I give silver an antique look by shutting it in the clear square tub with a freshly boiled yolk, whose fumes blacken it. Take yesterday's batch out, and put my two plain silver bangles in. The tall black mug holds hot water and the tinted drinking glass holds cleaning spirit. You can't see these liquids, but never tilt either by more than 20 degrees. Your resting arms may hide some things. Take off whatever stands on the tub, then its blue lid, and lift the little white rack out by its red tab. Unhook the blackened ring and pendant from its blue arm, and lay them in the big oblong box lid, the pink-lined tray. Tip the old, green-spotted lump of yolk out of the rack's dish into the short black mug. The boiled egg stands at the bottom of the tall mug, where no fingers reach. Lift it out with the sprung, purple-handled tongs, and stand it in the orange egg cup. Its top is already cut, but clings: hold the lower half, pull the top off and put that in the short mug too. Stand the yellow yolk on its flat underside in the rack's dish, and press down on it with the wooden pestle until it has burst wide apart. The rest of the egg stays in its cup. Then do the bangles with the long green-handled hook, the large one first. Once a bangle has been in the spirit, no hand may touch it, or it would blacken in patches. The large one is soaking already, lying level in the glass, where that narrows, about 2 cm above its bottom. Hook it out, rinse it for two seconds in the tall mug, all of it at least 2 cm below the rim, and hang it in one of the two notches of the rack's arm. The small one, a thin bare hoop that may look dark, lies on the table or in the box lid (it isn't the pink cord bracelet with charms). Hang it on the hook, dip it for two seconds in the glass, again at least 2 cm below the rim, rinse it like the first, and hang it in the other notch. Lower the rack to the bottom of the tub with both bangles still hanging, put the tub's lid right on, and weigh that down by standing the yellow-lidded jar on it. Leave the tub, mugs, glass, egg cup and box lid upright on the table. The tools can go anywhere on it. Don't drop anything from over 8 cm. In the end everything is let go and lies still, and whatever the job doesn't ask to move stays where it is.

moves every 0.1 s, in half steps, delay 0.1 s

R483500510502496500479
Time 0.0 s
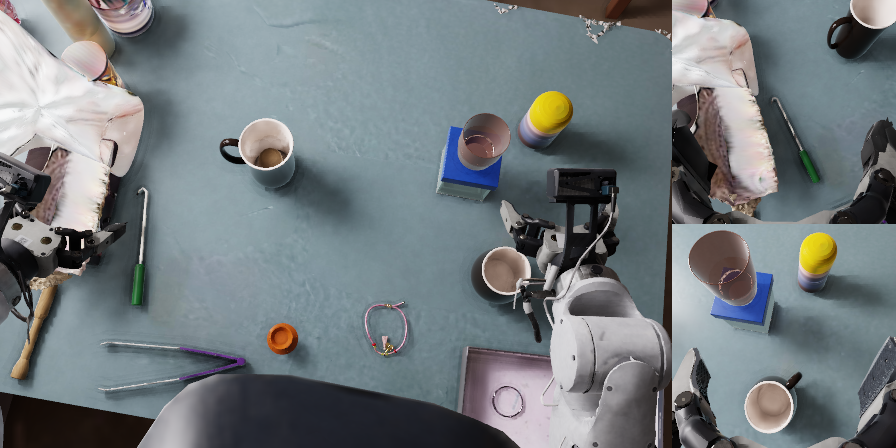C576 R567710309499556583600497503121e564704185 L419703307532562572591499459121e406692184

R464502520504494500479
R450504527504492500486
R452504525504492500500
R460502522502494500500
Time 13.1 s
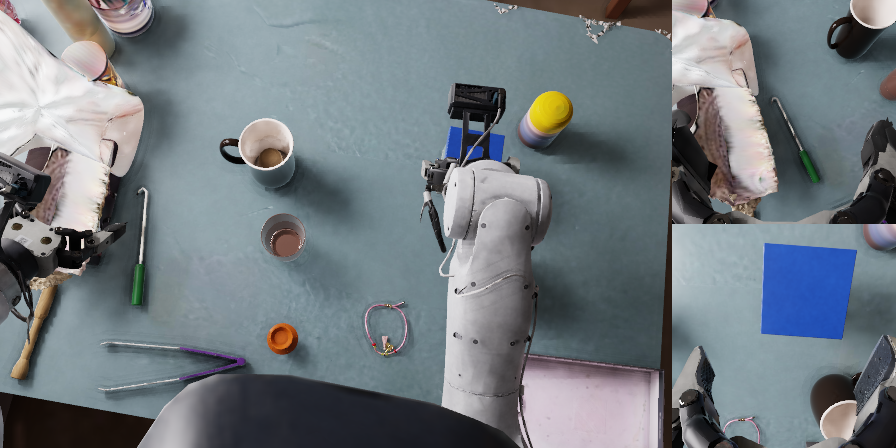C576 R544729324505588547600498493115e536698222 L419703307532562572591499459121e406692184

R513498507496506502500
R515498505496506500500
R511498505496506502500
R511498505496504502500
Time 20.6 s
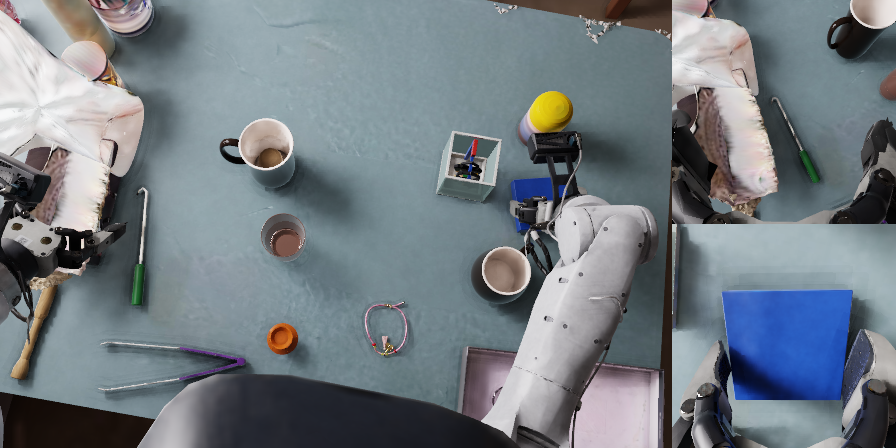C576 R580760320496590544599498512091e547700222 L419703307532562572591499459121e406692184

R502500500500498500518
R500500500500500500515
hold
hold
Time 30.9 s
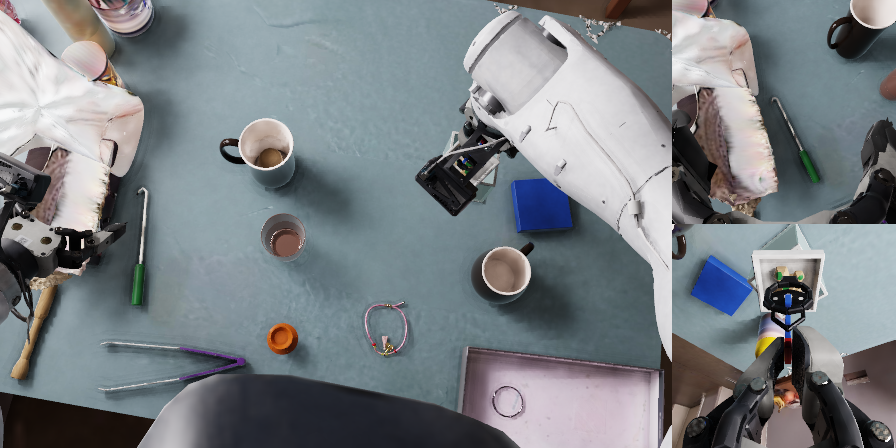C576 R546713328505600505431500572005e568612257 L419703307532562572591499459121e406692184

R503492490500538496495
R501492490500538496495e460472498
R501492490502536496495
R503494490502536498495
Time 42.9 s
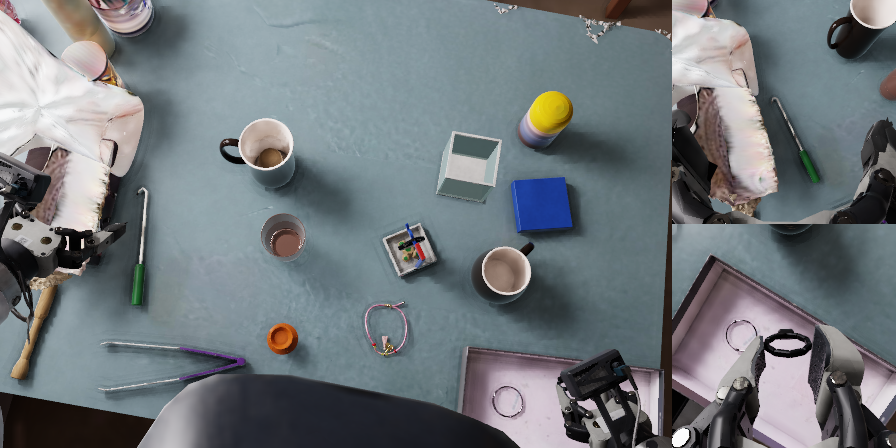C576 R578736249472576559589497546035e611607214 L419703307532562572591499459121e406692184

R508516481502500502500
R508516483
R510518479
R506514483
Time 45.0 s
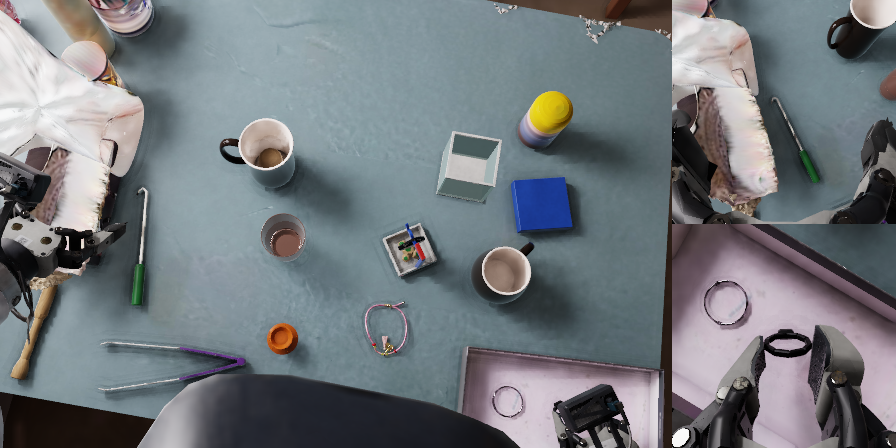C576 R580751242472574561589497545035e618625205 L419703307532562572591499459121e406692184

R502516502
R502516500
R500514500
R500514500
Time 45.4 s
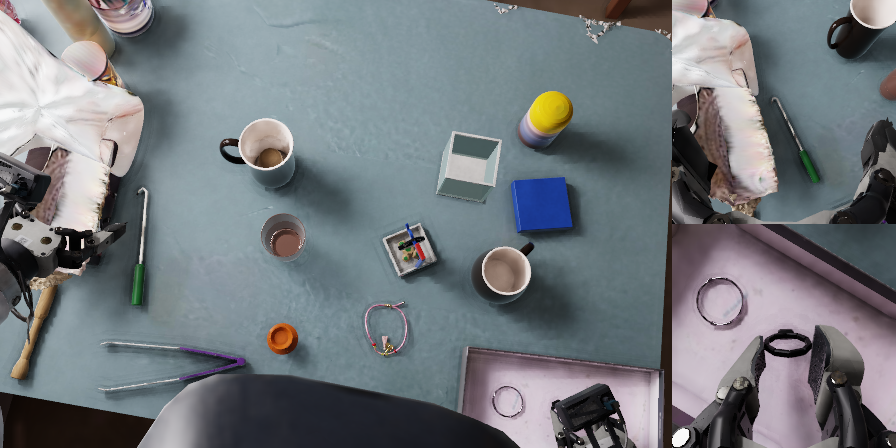C576 R580754242472574561589497545035e619628203 L419703307532562572591499459121e406692184

R500510500
R500504500
hold
hold
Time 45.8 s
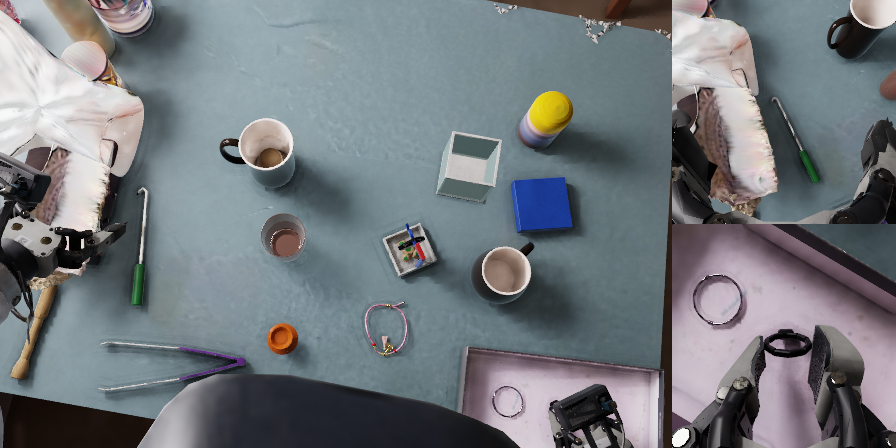C576 R580755242472574561589497545035e619629202 L419703307532562572591499459121e406692184

hold
R500500502500498500514
R500500502500498502513
R502500500500500500510
hold
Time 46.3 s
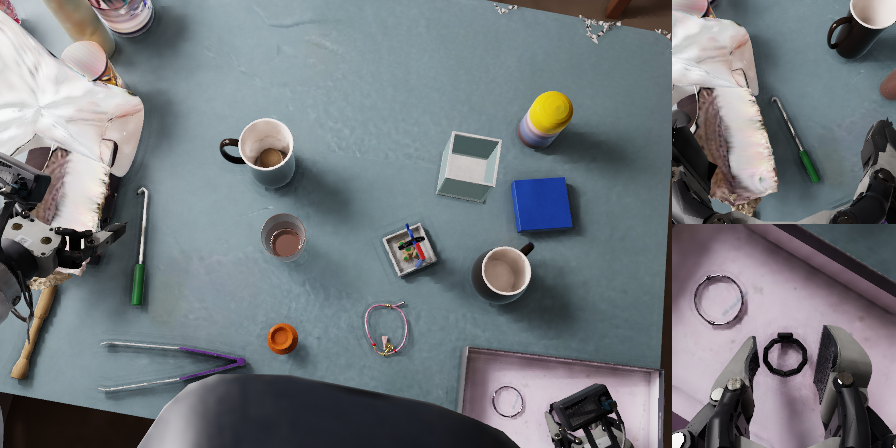C576 R580755242471574560589497545047e619629202 L419703307532562572591499459121e406692184

hold
hold
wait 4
R486476501
R474454503498500498500
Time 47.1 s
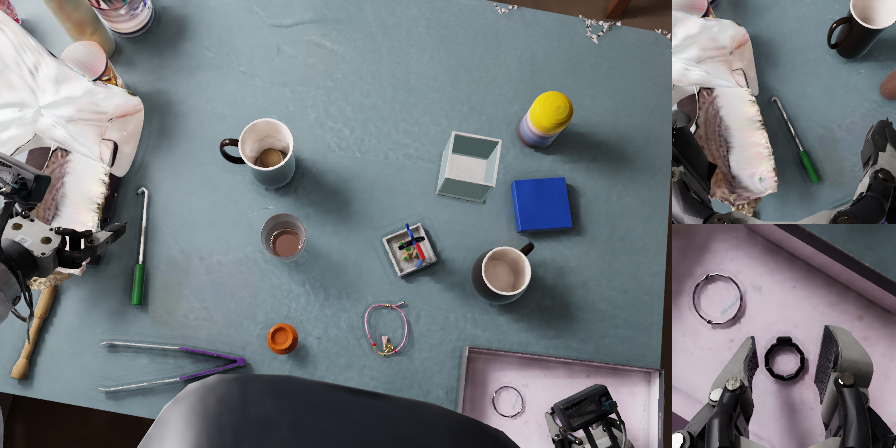C576 R580754242472575561589497545047e619628204 L419703307532562572591499459121e406692184

R451460515494498499500
R439476528492498497500
R431480537494500499500
R448486525496500500500
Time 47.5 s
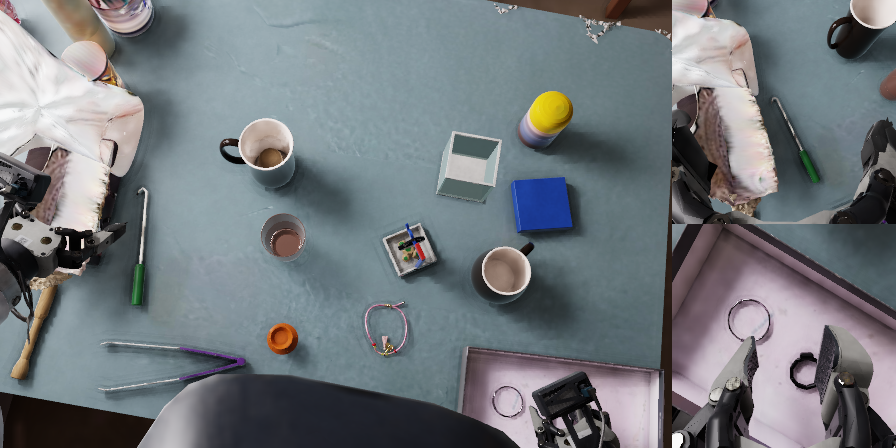C576 R571748245474578557589497545047e618623208 L419703307532562572591499459121e406692184

R453488529496498498500
R450488537492498497500
R437482549494498499500
R453488535
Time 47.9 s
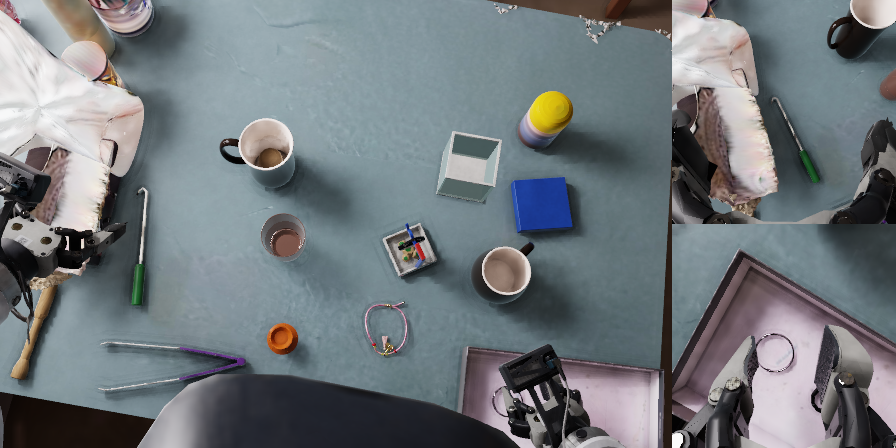C576 R560746253476582553589497545047e617625212 L419703307532562572591499459121e406692184

R455490537496500500500
R454490543492500497500
R441482556494498499500
R456488539496498498500
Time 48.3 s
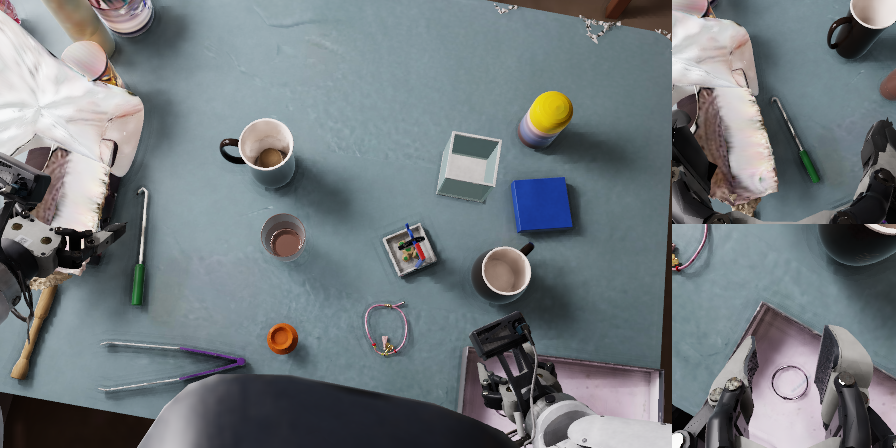C576 R552744261478584549589498545047e615627219 L419703307532562572591499459121e406692184

R460490542496498498500
R461492550492500497500
R452486565494498497500
R464490546
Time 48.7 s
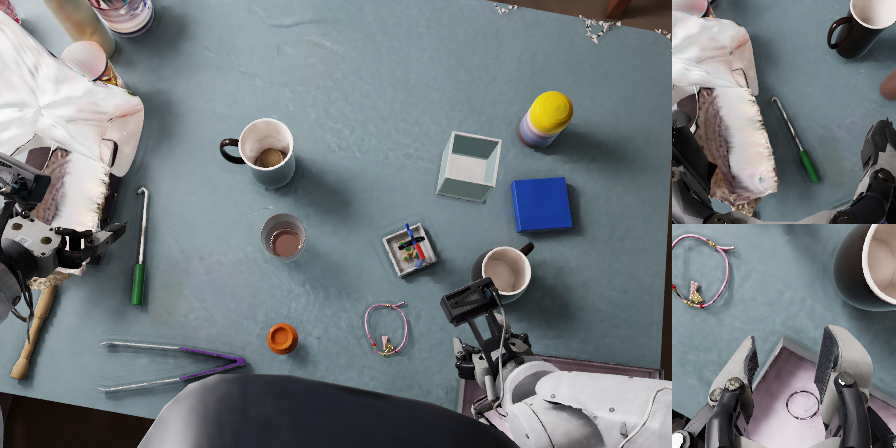C576 R545742268479587545589498545047e610627227 L419703307532562572591499459121e406692184

R469492547496498498500
R467494552492500497500
R457486571496500496500e464504546
R467490550e475506531
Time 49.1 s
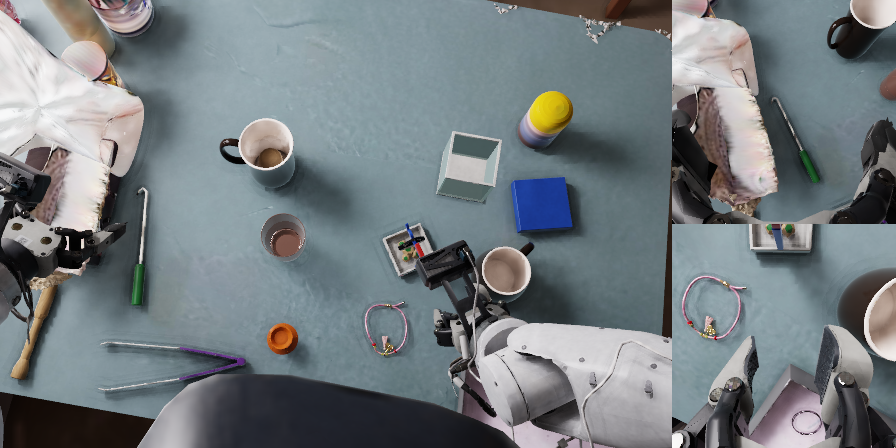C576 R538740278481589541589498546047e604626236 L419703307532562572591499459121e406692184

R471492549496500498500
R471494551492500497500
R468488562496498498500
R475490549496498498500
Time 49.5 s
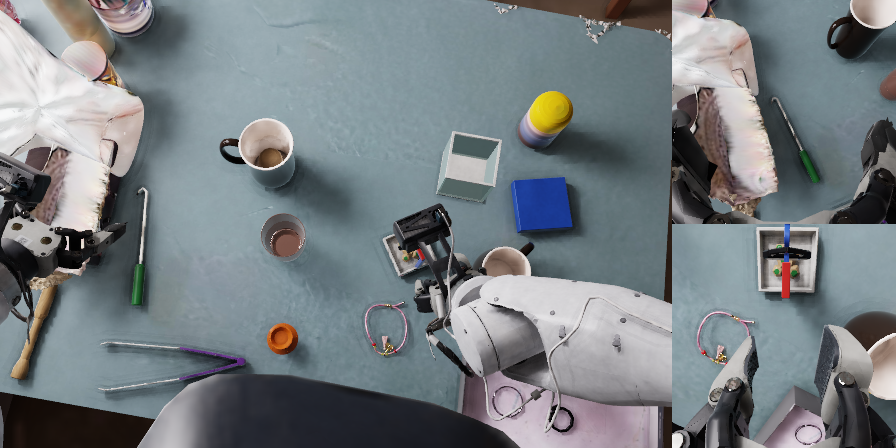C576 R532739288482591537589499546047e598626243 L419703307532562572591499459121e406692184

R485494532
R489496527e489508511
R490498525498500498500e491510509
R489498525
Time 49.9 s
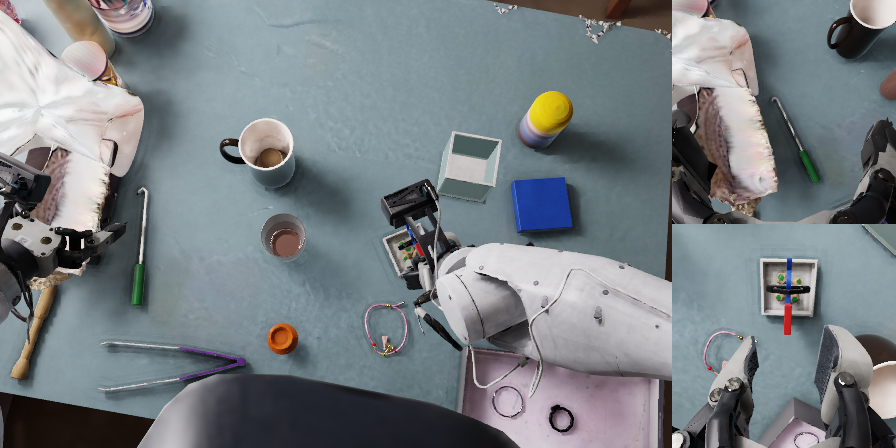C576 R529738294484592534589498546047e594626247 L419703307532562572591499459121e406692184

R488496521498500500500
R493498515
R494498517
R493498515498500500500
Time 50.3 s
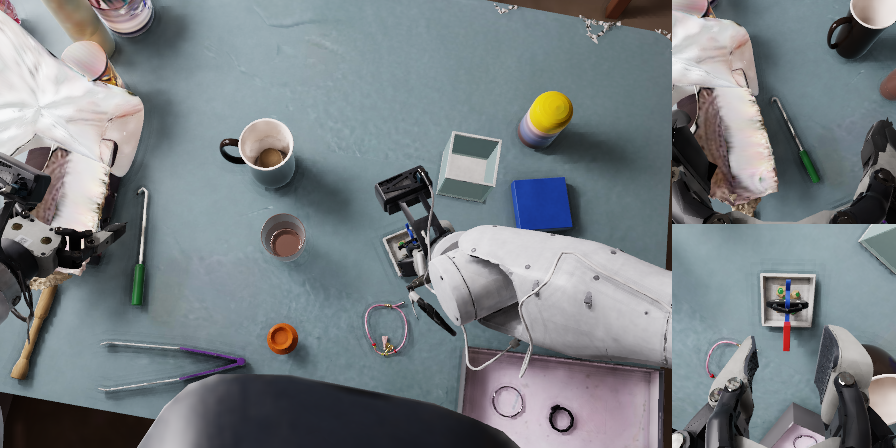C576 R528737298484593534589499546047e592627249 L419703307532562572591499459121e406692184

R493498515
R495498513
R497500506
hold
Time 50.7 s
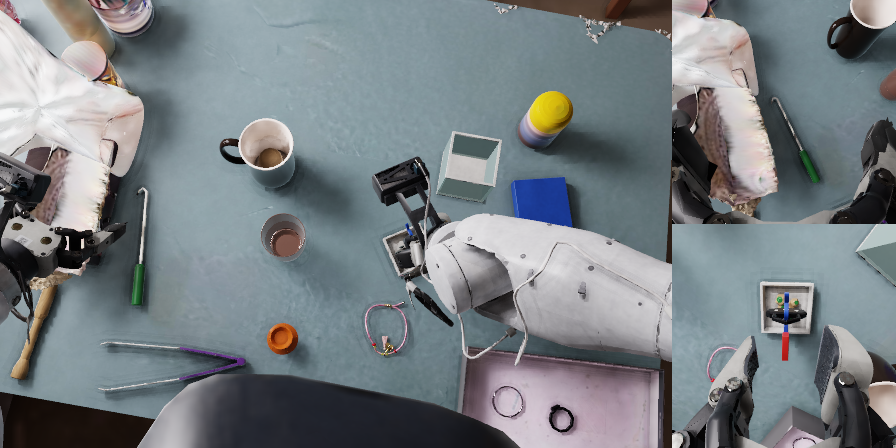C576 R527737300484593533589499546047e590627250 L419703307532562572591499459121e406692184

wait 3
R496516504498504500500
R495530507
R497534506500504498500
R498522504
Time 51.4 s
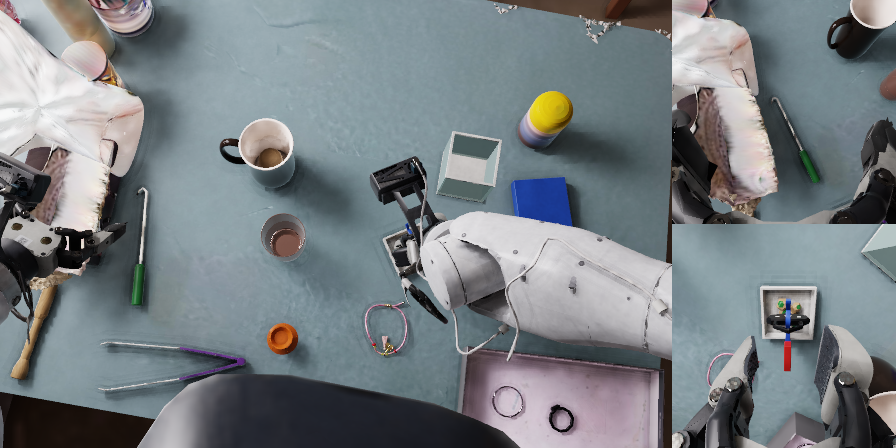C576 R526741301485593533590499544047e589629251 L419703307532562572591499459121e406692184

R498518502
R498516504
R500516504
R500516504
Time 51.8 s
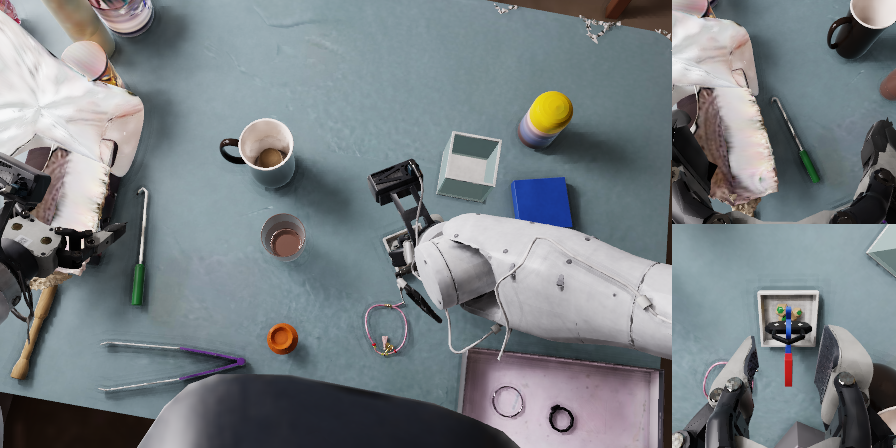C576 R526744301485593533590499544047e587632252 L419703307532562572591499459121e406692184

R500516502
R500516500
R500516502
R502510502e504514498
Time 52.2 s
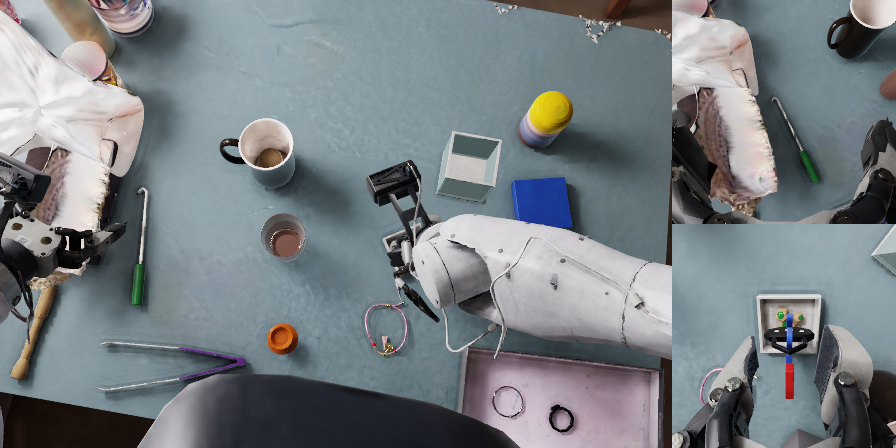C576 R526747302485593533590499544047e586634253 L419703307532562572591499459121e406692184

R502504500e506510495
hold
hold
hold
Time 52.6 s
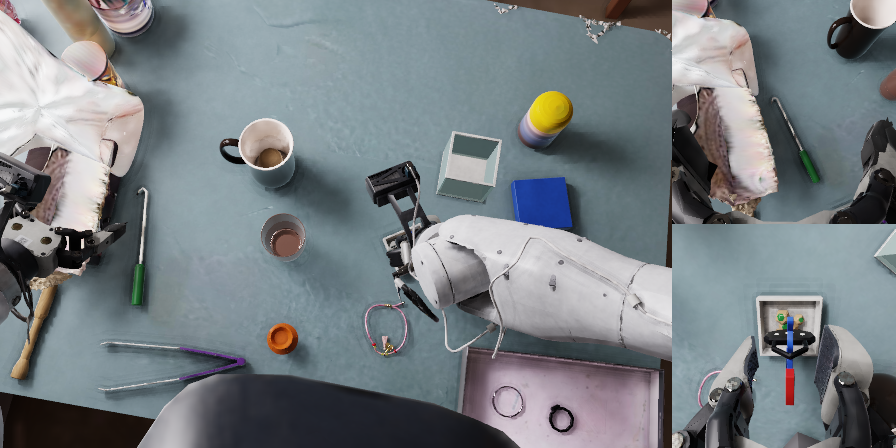C576 R526748302485593533590499544047e587635253 L419703307532562572591499459121e406692184

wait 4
R500500500500502500494
R500500500500502500494
R500500500500500502487
R500500500500500502487
R500500500500500500487
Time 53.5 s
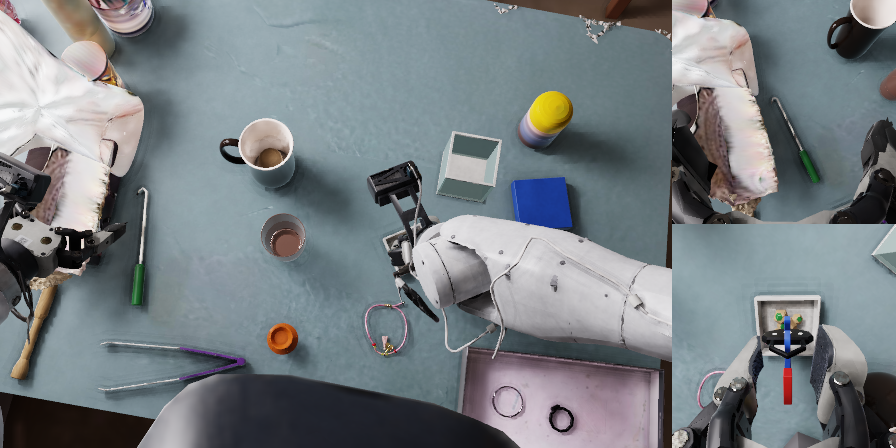C576 R526748302485593533590499543036e587636252 L419703307532562572591499459121e406692184

R498500500500500500487
R498500500500500500487
R498500500500500500487
R498500500500500500494
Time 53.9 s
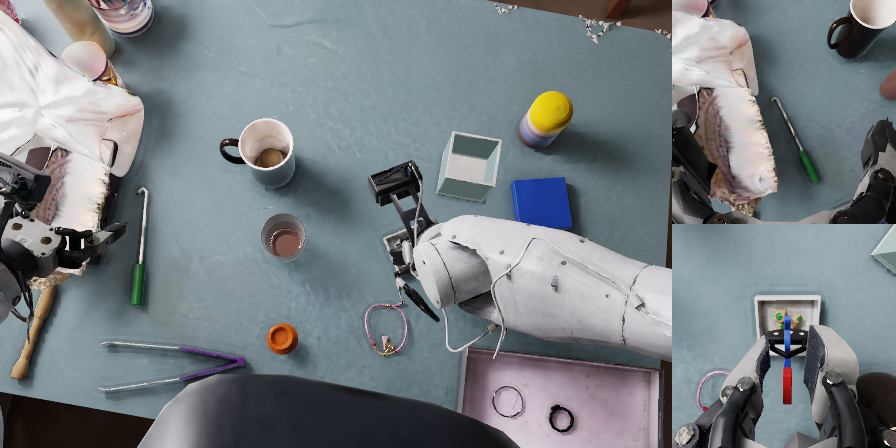C576 R526748302486593533590499543027e587636252 L419703307532562572591499459121e406692184

R498500500500500500494
R500500500500500500494
R500500500500500500504
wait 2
R498490502
R498480504
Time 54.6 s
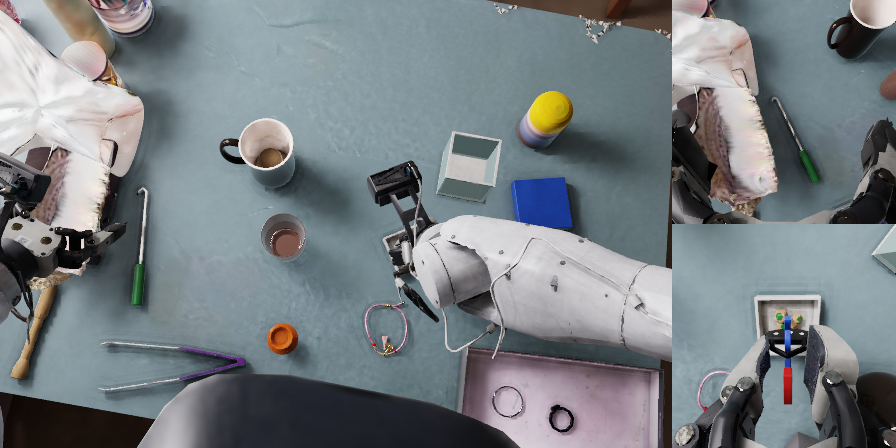C576 R526748302486593533590499543027e587635253 L419703307532562572591499459121e406692184

R490482525
R484490544
R479490554
R479488550
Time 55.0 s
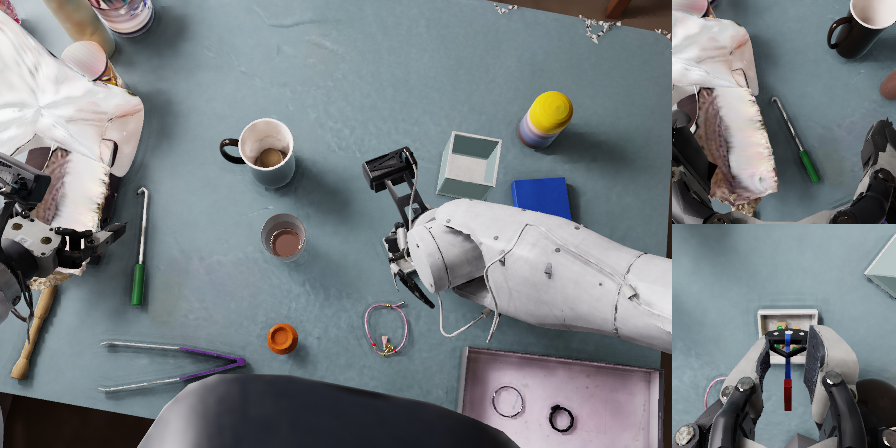C576 R524745307486593533590499543027e585634254 L419703307532562572591499459121e406692184

R489456525502512500500
R498428500506526501500
R504410478508532501500e544482473
R509412467508534501500e547490471
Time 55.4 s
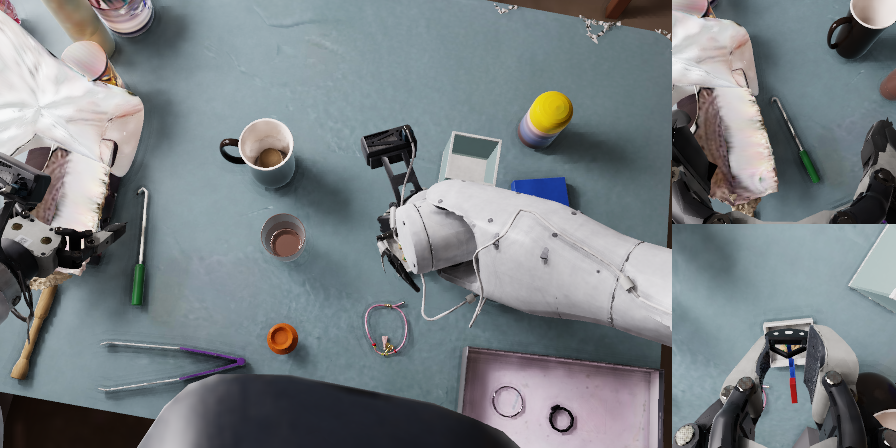C576 R523733310492592538596496528027e585631253 L419703307532562572591499459121e406692184

R518430456506536503500
R530448455508536503500
R545478453508534501500
R568492457512534495500
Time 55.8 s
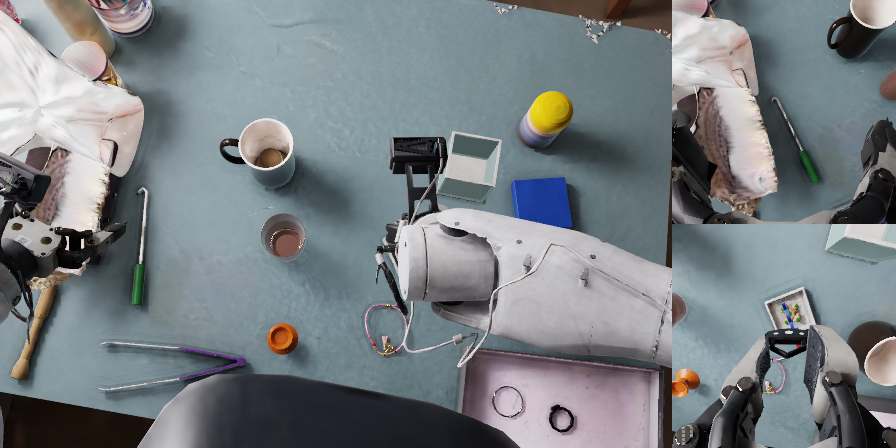C576 R528723301500590543600499502027e592627249 L419703307532562572591499459121e406692184

R557500468508524495500
R551510469504518498500e516488484
R557516468506520497500e524502479
R566522461506522497500
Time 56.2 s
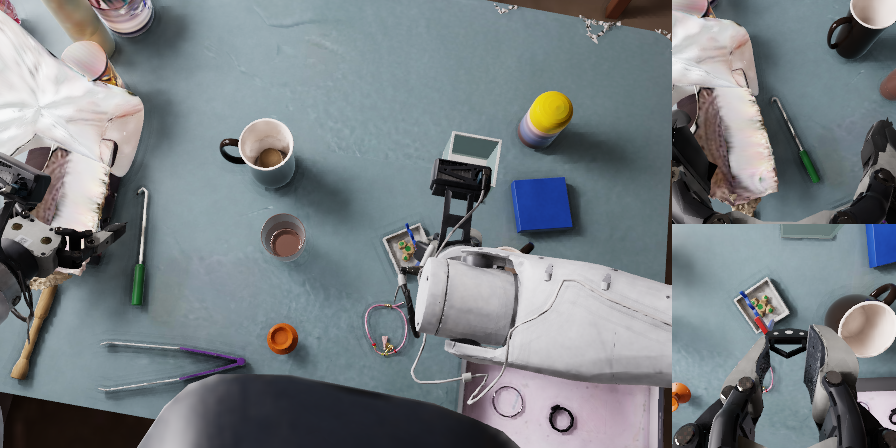C576 R540725295510588547599497485027e595622246 L419703307532562572591499459121e406692184

R541516472504514498500
R541514468502510498500
R551512465506512499500e518484478
R564516457504514500500e521480472
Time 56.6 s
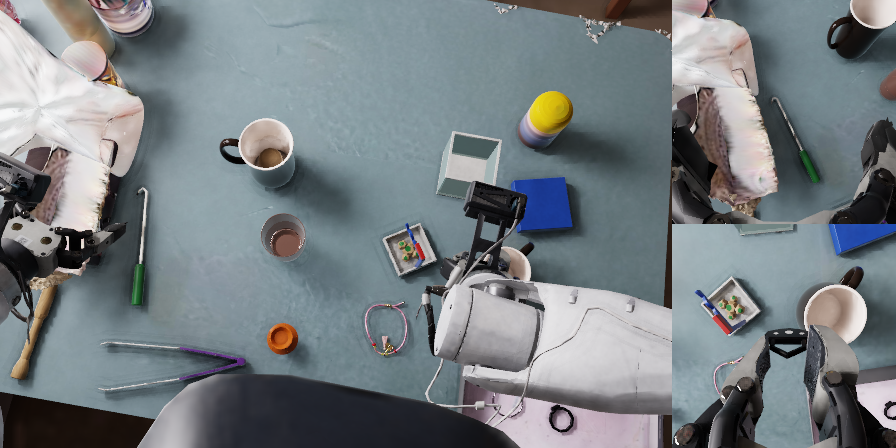C576 R548727289515586549597497477027e599624241 L419703307532562572591499459121e406692184

R548508473504508496500
R546504473504506498500
R555504464506506499500e521478470
R566504457506508499500e520470464
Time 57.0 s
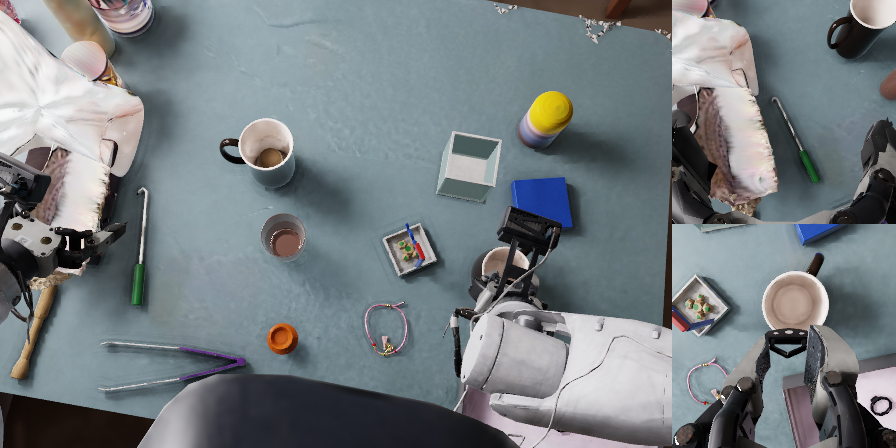C576 R559729282519584551595497470027e604622236 L419703307532562572591499459121e406692184

R548500473504506498500
R545500471504504498500
R553500464506500497500e515474466
R563504451506502497500e514468460
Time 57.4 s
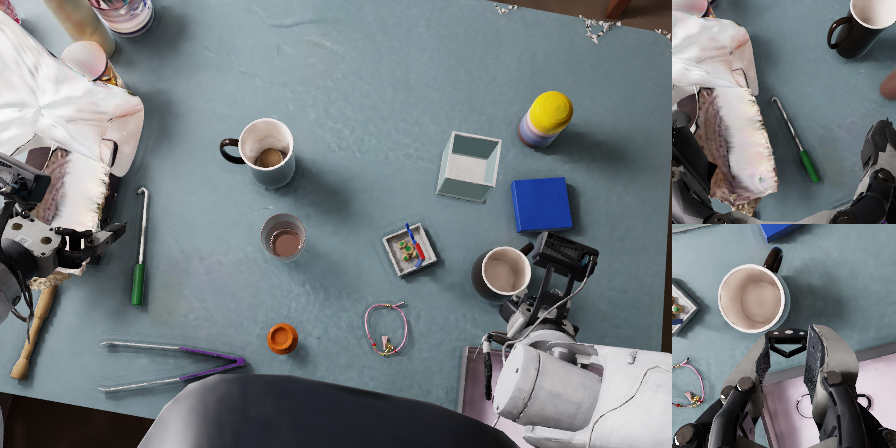C576 R569730276521582553595497468027e607618229 L419703307532562572591499459121e406692184

R545500469
R541504466504496500500
R546506459506490499500
R558512442504492498500
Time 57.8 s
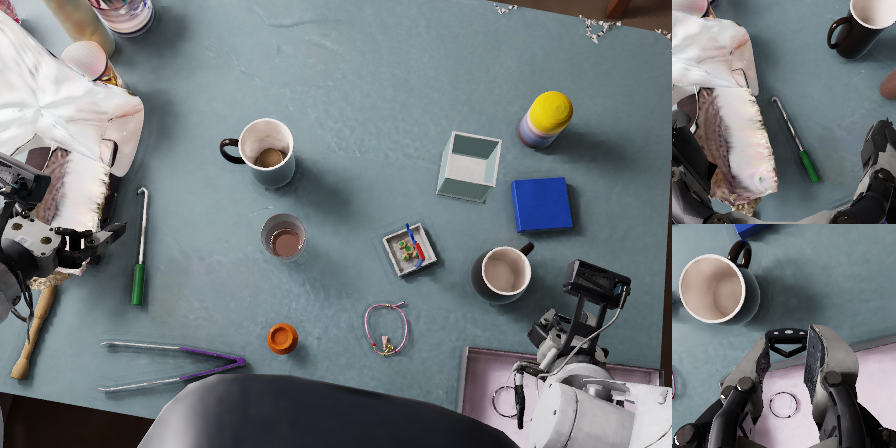C576 R578730269519579558596497472027e610613223 L419703307532562572591499459121e406692184

R540508460
R536512458502492500500
R535514452504482500500
R550520435502482498500
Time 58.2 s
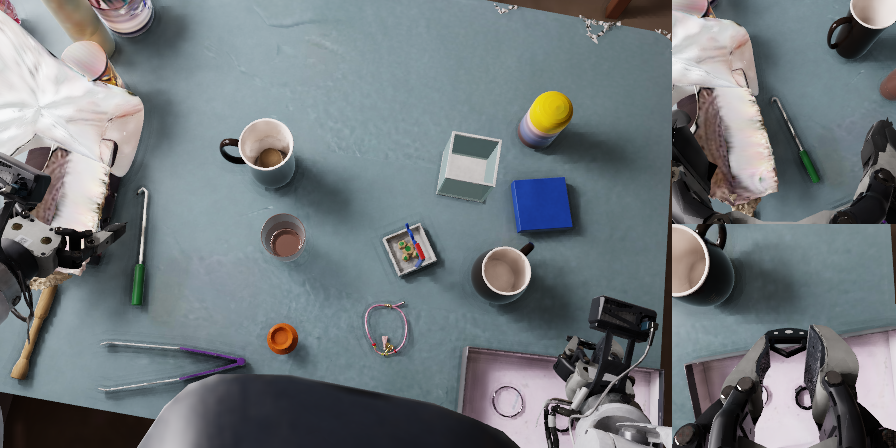C576 R585732260514577562598498480027e610610220 L419703307532562572591499459121e406692184

R536514456502490498500
R534516456502486496500
R528518455504478500500
R535524444500480498500
